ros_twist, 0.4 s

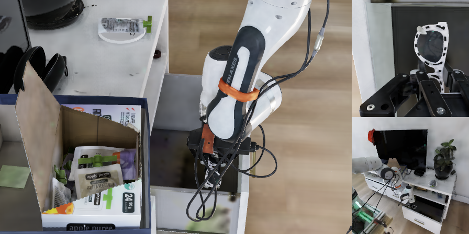R 478 -228 -259, 5 -1 -100, 100 2 5, 27. Camera 432 829 747, 10 -77 -63, -99 -13 0

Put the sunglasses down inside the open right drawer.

twist: {linear: {x: -0.002, y: -0.001, z: -0.002}, angular: {x: 0.00, y: 0.00, z: 0.00}}
gripper: {position: 0.000}
